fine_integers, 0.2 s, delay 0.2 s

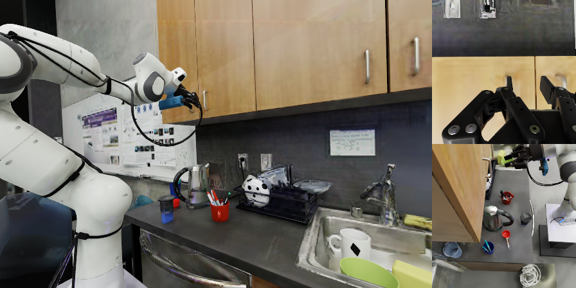R 490 75 564, 92 9 -38, -9 100 2, 44. Camera -184 -547 377, 81 59 -2, 59 -81 -4
48991,7514,56409,-762,19627,819,4391

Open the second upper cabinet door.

49037,5099,60234,-1421,19886,840,4399
